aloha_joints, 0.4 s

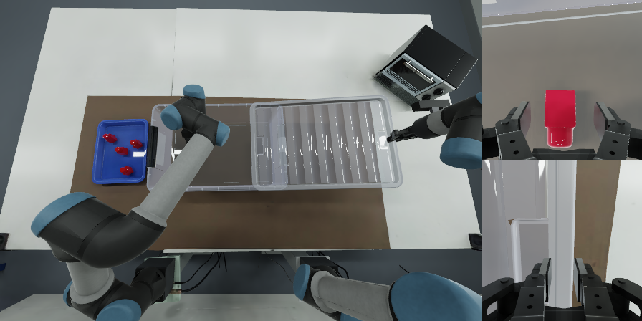R joints -209 -67 78 -103 -94 -31, 633 -623 241, 0 -7 -100, 3 -100 7, 20. L joints -207 -39 55 -73 -102 -197, 623 183 69, -57 6 -82, 11 99 0, 55. Camera 434 7 863, 17 -2 -99, 0 -100 2
[-3.610, -0.685, 0.965, -1.271, -1.778, -3.446, 0.65, -3.644, -1.175, 1.359, -1.790, -1.635, -0.538, 0.23]

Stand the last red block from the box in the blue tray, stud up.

[-3.612, -0.676, 0.986, -1.296, -1.779, -3.446, 0.65, -3.644, -1.175, 1.359, -1.790, -1.635, -0.538, 0.00]
